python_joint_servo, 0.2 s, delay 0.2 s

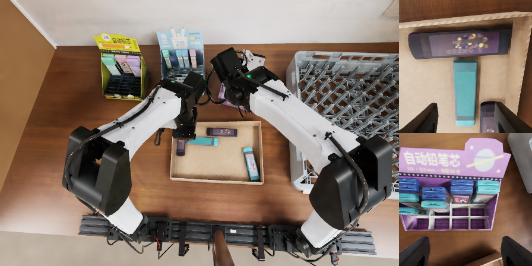R joints 33 109 91 -47 31 43, 422 -76 174, 59 -23 -78, -31 -95 4, 60. L joints -26 106 77 -62 0 -112, 305 111 84, 0 1 -100, 100 -4 0, 44. Camera 40 10 750, 37 9 -93, 5 -100 -7
right.servo_j([0.580, 1.898, 1.586, -0.825, 0.542, 0.749])
right.gripper.move(0.060)
left.servo_j([-0.449, 1.842, 1.345, -1.077, -0.007, -1.958])
left.gripper.move(0.044)

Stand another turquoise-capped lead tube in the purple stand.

right.servo_j([0.562, 1.805, 1.507, -0.816, 0.514, 0.728])
right.gripper.move(0.061)
left.servo_j([-0.473, 1.853, 1.360, -1.082, -0.006, -1.982])
left.gripper.move(0.043)
